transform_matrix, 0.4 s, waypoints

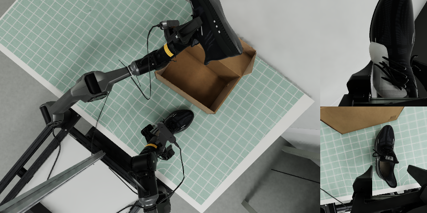R 227 -133 140, 34 -2 -94, -18 -98 -4, 100. L 592 -3 374, 63 -33 70, -68 20 71, 85. Camera 289 -78 861, 5 4 -100, 63 -78 0
right matrix: 0.923 -0.181 0.340 0.227 -0.185 -0.982 -0.021 -0.133 0.338 -0.044 -0.940 0.140; gripper: 0.100
left matrix: 0.368 -0.679 0.635 0.592 0.925 0.195 -0.327 -0.003 0.099 0.708 0.700 0.374; gripper: 0.085

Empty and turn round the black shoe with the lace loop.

right matrix: 0.920 -0.192 0.341 0.230 -0.190 -0.981 -0.038 -0.134 0.342 -0.029 -0.939 0.141
left matrix: 0.355 -0.719 0.597 0.583 0.930 0.207 -0.303 0.005 0.094 0.663 0.742 0.397; gripper: 0.045
